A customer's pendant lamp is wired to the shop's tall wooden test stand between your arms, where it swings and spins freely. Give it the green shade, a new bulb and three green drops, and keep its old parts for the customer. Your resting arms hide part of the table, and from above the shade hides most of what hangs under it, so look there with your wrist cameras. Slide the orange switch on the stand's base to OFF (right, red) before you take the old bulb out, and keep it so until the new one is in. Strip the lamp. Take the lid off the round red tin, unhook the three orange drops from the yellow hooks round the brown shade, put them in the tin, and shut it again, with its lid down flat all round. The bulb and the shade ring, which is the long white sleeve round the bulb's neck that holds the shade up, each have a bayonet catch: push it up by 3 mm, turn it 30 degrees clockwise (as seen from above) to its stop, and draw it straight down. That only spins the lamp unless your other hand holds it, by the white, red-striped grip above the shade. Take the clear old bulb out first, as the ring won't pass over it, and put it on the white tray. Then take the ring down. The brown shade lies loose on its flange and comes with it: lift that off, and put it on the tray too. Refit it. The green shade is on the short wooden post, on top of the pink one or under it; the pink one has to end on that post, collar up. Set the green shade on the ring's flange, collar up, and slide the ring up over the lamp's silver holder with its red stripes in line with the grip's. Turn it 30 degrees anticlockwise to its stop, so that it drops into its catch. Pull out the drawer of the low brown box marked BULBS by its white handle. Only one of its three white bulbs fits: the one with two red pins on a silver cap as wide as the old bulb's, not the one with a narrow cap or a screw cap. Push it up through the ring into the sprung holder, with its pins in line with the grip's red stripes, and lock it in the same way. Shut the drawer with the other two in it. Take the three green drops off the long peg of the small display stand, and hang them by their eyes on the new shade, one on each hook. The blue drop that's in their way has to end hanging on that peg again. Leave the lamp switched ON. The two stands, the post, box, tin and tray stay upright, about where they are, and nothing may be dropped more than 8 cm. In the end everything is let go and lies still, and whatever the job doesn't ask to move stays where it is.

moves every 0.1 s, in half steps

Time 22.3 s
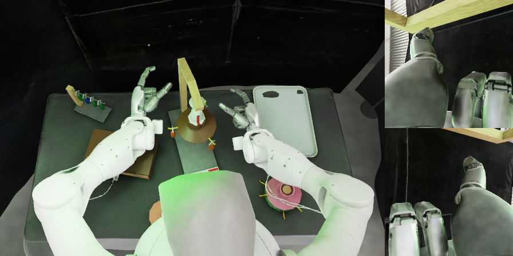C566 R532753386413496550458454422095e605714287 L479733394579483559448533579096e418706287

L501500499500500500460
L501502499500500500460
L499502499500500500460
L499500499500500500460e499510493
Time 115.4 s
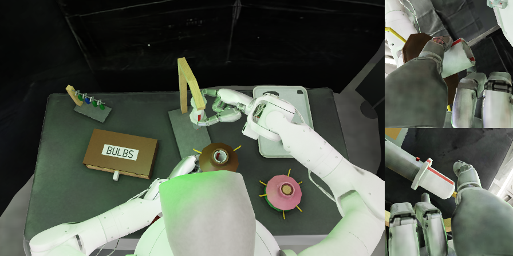C566 R509711351413543474520483404065e615705283 L524754324598518508490516598041e413727258

R581514492524512487500e545510437
R590516491527512484500e548506432
R545510494511506491500e524500464
R508504497
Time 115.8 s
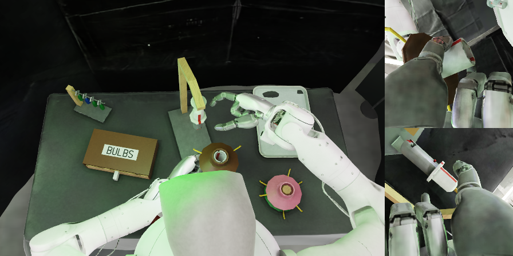C566 R521713350416552485514494401065e622706273 L524754324598518508490516598041e413727258

hold
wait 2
R513516470506494491500e513500479
R539550406517482469500e536494435
R556576361522472449500e549480408
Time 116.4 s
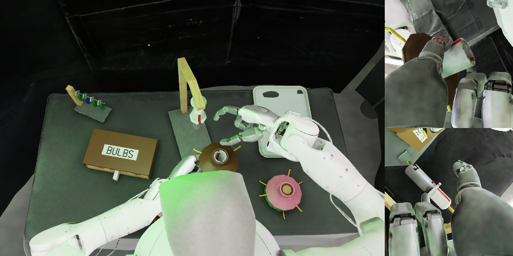C566 R526720337427566483522500403065e626705266 L524754324598518508490516598041e413727258

R546566385517476455500e538476428
R521530450506488480500e515486470
R504506490
hold
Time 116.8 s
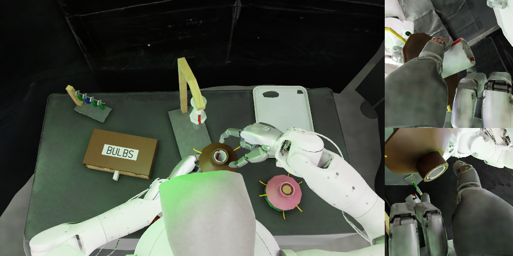C566 R530726326438576481530501405065e630703259 L524754324598518508490516598041e413727258

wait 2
R490518499e496510504
R470548496e486530509
R466552495e483534511
R482526496e492518506
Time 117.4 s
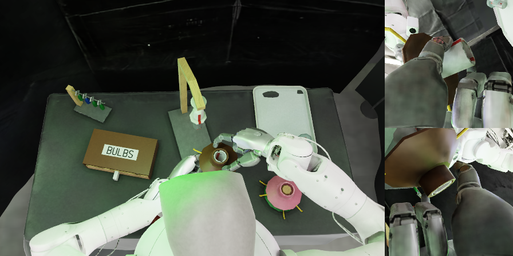C566 R526734326438576481531501405065e628707260 L524754324598518508490516598041e413727258

R496506501
hold
hold
hold
hold
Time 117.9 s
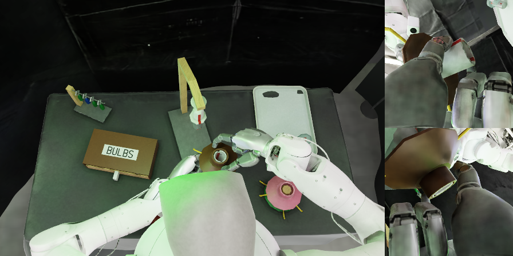C566 R525734326438576481530501405065e628707260 L524754324598518508490516598041e413727258

R500500500500500500468
R500500500500500500468
R500500500500500500488
R500500500500500500489
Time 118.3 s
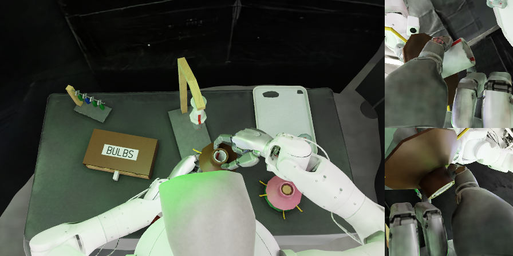C566 R525734326438576481530501405049e628707260 L524754324598518508489516598041e413727258

R500500500500500500489
R500486500
R500470500
R500458500
R500452500
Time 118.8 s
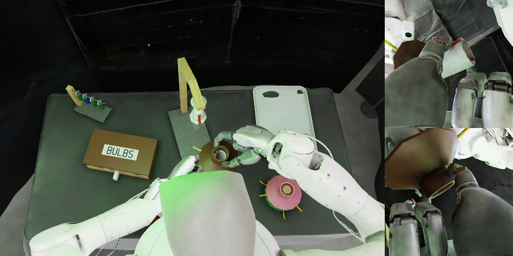C566 R525728326438576481530500405049e628706261 L524754324598518508490516598041e413727258

R500448500
R500444500
R501468499
R501492499
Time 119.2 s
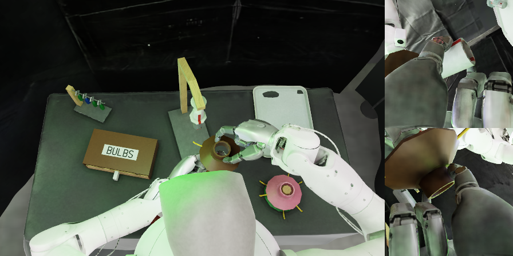C566 R526719326438576481530501405049e628704262 L524754324598518508490516598041e413727258

hold
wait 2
R504502504494500503490e500500500
R521504518485498510490e500500500
R540502531476496521490e500502500
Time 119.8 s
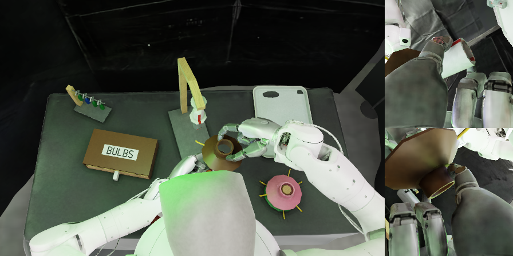C566 R529720328434571474532495405049e628704262 L524754324598518508490516598040e413727258

R551496536472496528490e500502500
R553490535475498528490e500500500
R537490525485500521490e500500500
R516496510494500509490e500500500
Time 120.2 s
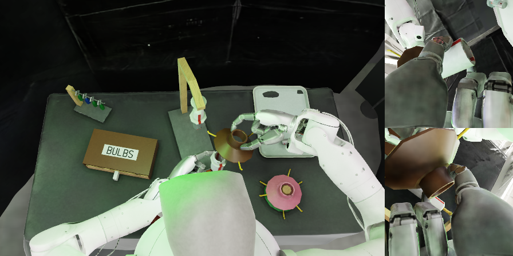C566 R538718334424554464534486407049e628704262 L524754324598518508490516598040e413727258

hold
hold
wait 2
R503502508500502500490e499502501
R514512534503510500490e496506504
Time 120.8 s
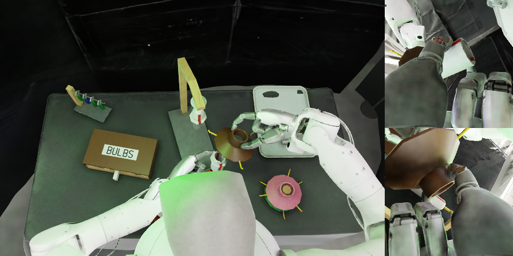C566 R539719336423554465533487406049e628705263 L524754324598518508490516598040e413727258

R530528566504520499490e492512509
R546544590504526499490e487516516
R562558608506532497490e483520520
R574572615507536496490e479522521
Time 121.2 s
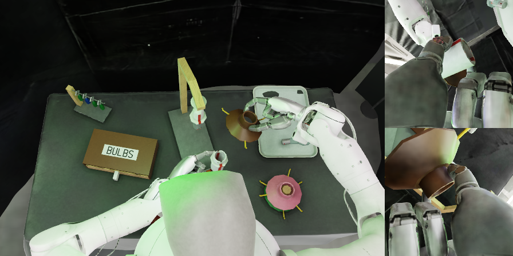C566 R550729357419556485512490401049e625708266 L524754324598518508490516598040e413727258

R587584614506538491490e476524524
R597596607506540486490e475524526
R598602591507536484490e472524526
R600606576504534482490e470522527
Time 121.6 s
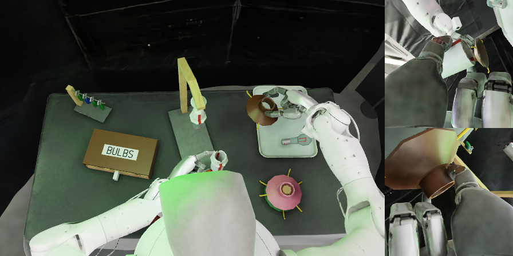C566 R572751379425565510483495402049e619713271 L524754324598518508490516598040e413727258

R595604560503530480490e470520527
R588598542500524480490e470518524
R575586526500520480490e473516521
R561570515500516483490e479512516
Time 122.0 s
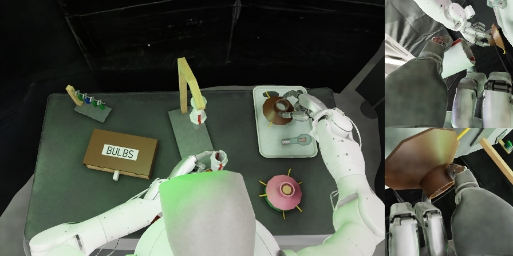C566 R590771387438575522465499406049e614717276 L524754324598518508490516598040e413727258

R545552508498510487490e483508514
R524530504500504492490e490504510
R507510501e496502504
hold
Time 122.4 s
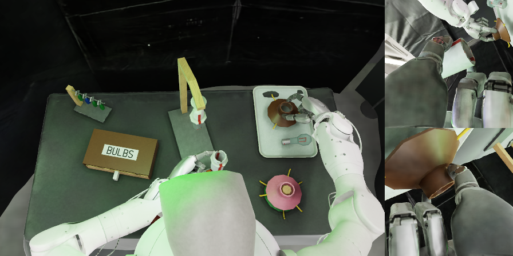C566 R595776388443578524462501407049e611718278 L524754324598518508490516598040e413727258

hold
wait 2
R504510504e492502509
R510528510e473506524
R509540511e461508534
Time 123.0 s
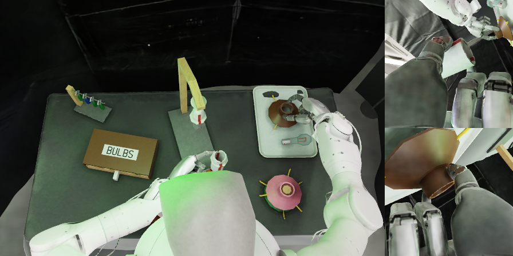C566 R596780389443578524462501407049e609719280 L524754324598518508490516598040e413727258

R503532508e466504529
R499512504e485500513
hold
hold
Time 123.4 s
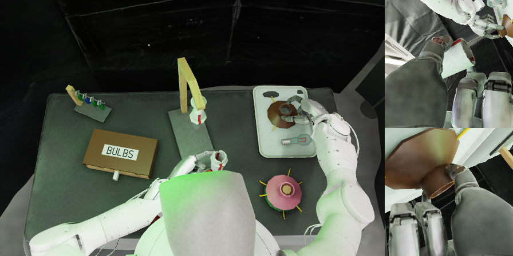C566 R596783389443578524462501407049e605719283 L524754324598518508490516598040e413727258

hold
hold
R500500500500500500524
R500500500500500500524
R500500500500500500515
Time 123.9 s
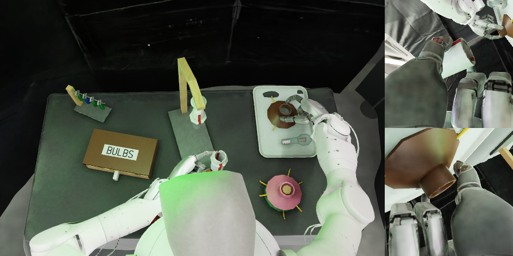C566 R596783390443578524462501407066e605719283 L524754324598518508490516598040e413727258

hold
hold
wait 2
R504482499
R506466497
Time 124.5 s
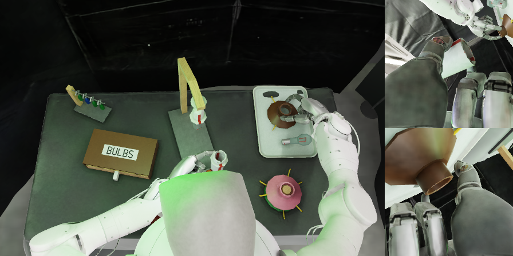C566 R596781389442578524462501407067e607718282 L524754324598518508490516598040e413727258

R513454496
R513448496
R508470497
R503494497
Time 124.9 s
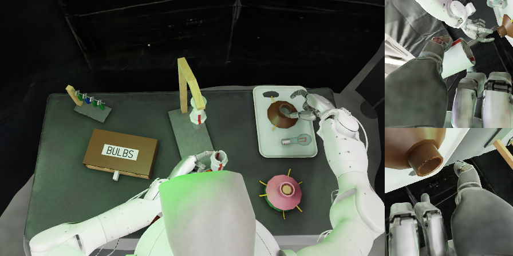C566 R598773389443578524462501407067e612716278 L524754324598518508490516598040e413727258

hold
hold
hold
R497504497500500503500e500504497
R486508486500498506500e503512486
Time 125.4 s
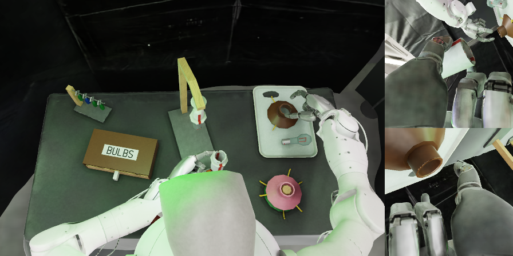C566 R597773388441577524463501407067e613717277 L524754324598518508490516598040e413727258

R472512469501496507500e507522470
R466514455501494510500e511528455
R467510445503494511500e511532443
R470500437504494510500e514532432
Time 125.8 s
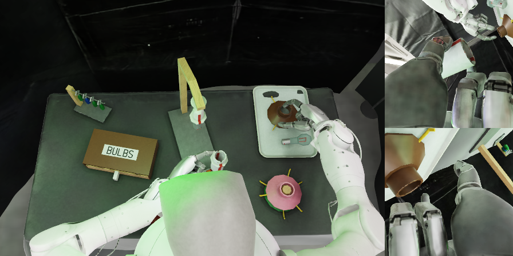C566 R590774378435572523467500406067e615723267 L524754324598518508490516598040e413727258

R480490432507494507500e515526422
R490478428510496504500e516520418
R497466426511496500500e516512412
R504458428511496497500e516502415
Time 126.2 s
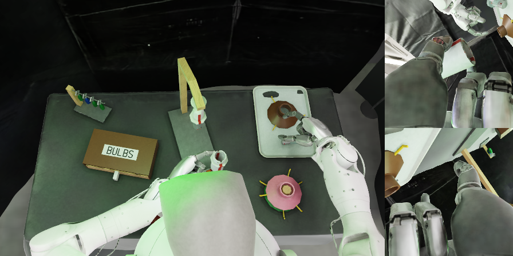C566 R588768363432568527470507405067e618726249 L524754324598518508490516598040e413727258

R508454432510496493500e516494421
R508454438511496489500e515488428
R505454443511496489500e512484436
R503460455508494489500e510484450
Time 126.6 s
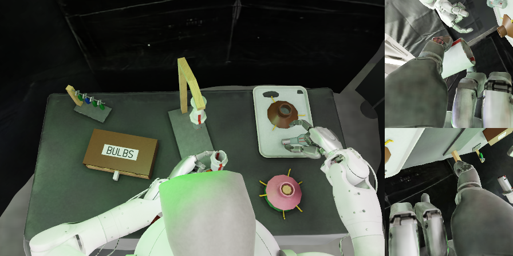C566 R589757351436571531474517405067e621724235 L524754324598518508490516598040e413727258

R501470467506496491500e508486466
R500482480503498494500e506490480
R500494492e501496493
hold
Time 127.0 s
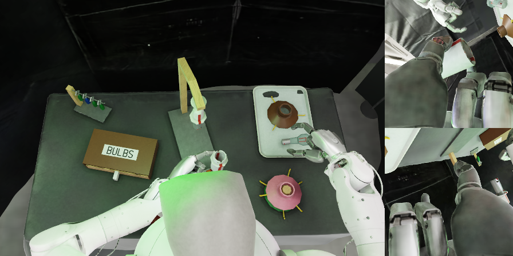C566 R589754347438572531476520405067e622723230 L524754324598518508490516598040e413727258

hold
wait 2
R494508492500500503500e494506492
R484522468497502509500e481514468
R476534437493508516500e466522435
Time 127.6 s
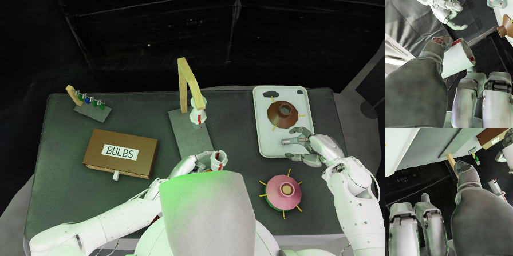C566 R587757342436570531474517405067e618724225 L524754324598518508490516598040e413727258

R477544410492514520500e450520406
R488544390490520518500e437508384
R501538380487524516500e430490375
R518530380487528510500e428472379
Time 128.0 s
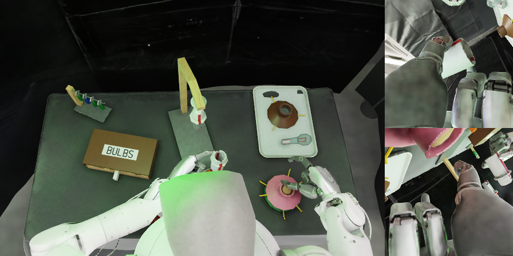C566 R585765319433564536458506410067e606725202 L524754324598518508490516598040e413727258

R526518391487526504500e434460396
R526510414489522500500e446458421
R517506446493514499500e466472455
R507502479e486488483
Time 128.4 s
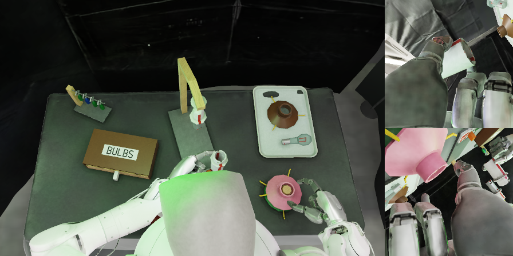C566 R589767304437567540446500416067e596718188 L524754324598518508490516598040e413727258

R503500497
hold
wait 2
R490514510e500510508
R470542527e502530524
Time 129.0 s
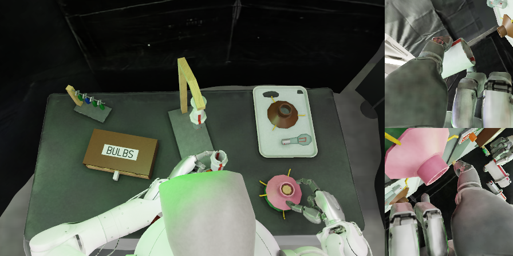C566 R588770305437567540446500416067e596719188 L524754324598518508490516598040e413727258

R468546530e500534528
R485522516e500518514
R499504504
hold
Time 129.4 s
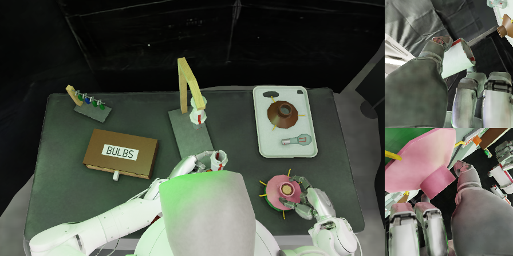C566 R585774308437567540446500416067e596723191 L524754324598518508490516598040e413727258

hold
hold
R500500500500500500466
R500500500500500500466
R500500500500500500488
